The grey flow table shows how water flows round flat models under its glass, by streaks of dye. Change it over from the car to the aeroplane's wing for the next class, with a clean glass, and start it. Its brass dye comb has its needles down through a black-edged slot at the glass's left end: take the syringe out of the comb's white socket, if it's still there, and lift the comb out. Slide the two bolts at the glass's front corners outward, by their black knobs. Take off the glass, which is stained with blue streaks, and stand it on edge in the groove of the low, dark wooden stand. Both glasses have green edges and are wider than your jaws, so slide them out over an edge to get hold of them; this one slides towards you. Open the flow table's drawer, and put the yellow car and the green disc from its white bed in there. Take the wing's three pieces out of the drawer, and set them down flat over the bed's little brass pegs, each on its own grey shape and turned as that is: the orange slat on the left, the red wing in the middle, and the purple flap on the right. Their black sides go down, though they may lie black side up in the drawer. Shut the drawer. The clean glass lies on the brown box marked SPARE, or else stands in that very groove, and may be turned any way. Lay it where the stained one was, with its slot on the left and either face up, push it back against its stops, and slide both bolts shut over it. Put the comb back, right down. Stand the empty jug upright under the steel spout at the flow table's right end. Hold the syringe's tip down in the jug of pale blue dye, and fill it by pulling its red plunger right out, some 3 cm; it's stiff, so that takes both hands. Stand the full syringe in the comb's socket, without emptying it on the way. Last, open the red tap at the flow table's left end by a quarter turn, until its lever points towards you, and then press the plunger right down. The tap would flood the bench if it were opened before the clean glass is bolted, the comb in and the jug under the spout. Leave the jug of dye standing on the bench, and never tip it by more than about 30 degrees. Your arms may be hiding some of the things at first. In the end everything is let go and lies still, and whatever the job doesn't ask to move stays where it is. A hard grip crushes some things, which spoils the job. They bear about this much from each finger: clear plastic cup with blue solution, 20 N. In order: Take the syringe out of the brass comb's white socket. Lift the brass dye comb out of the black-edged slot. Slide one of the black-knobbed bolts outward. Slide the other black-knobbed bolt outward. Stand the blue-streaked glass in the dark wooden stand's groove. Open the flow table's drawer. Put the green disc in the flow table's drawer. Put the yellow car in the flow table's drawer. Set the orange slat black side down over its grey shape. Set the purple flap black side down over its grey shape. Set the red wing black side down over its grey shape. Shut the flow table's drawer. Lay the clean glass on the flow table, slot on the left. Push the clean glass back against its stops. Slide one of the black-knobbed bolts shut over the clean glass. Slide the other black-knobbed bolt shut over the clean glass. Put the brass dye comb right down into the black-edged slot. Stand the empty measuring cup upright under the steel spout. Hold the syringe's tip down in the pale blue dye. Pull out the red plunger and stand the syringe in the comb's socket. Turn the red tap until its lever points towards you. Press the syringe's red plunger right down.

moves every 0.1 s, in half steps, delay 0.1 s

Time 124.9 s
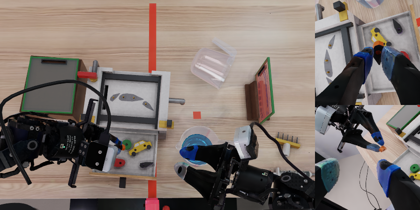C573 R509658270405505532527567569039e592616236 L485677278571570507474535410010e409622243

R469488485497496520500 L503472486508512468490
R474494495499498512500 L505472486508512468490
R474496499500498508500 L505472486506514468490
R468496504 L507472484506514468490
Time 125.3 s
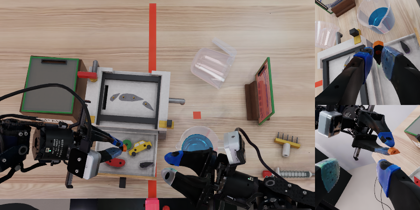C573 R503656267405494530517571568039e590624235 L487670276587550504476548416010e408620241

R464496510 L507472486506514468490
R476494507 L509472484506514468490
R490494504 L511472485508514466490
R496500502 L511472485508514466490
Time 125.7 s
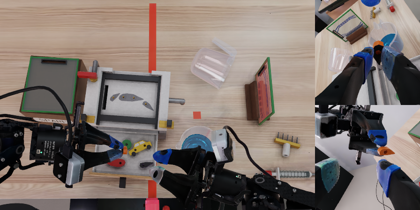C573 R499656268405493529516571568039e589628236 L488663274596528498481558421010e408621241

L509476488507512470490
L508484490503508480490
L508486490501508482490e508522498
L508486490503508482490e508522498
